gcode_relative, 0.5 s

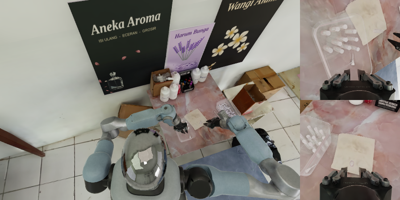R 428 -394 70, 37 34 -86, 68 -73 0, 29. L 344 -246 79, -9 -50 -86, 5 -87 50, 19. Camera -84 -29 1249, 50 3 -86, 5 -100 -1

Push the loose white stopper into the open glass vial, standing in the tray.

T1 G91 G1 X4.3 Y6.3 Z-14.3 A0.0 B0.0 C0.0 S28.3
T2 G91 G1 X-3.1 Y-13.3 Z-20.2 A0.0 B0.0 C0.1 S17.7
